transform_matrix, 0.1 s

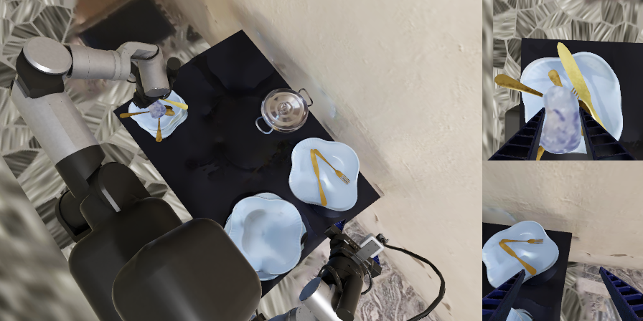R 433 -217 218, 80 14 -59, 14 -99 -4, 103. L 206 545 129, -15 33 -93, 99 8 -13, 49. Camera 164 -13 1098, 15 19 -97, 78 -62 0
right matrix: 0.586 0.142 0.798 0.433 0.055 -0.989 0.137 -0.217 0.808 -0.037 -0.588 0.218; gripper: 0.103
left matrix: -0.031 0.988 -0.154 0.206 0.940 0.081 0.332 0.545 0.341 -0.134 -0.931 0.129; gripper: 0.049

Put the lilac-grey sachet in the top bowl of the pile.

left matrix: -0.028 0.988 -0.154 0.201 0.941 0.079 0.330 0.542 0.338 -0.136 -0.931 0.122; gripper: 0.045
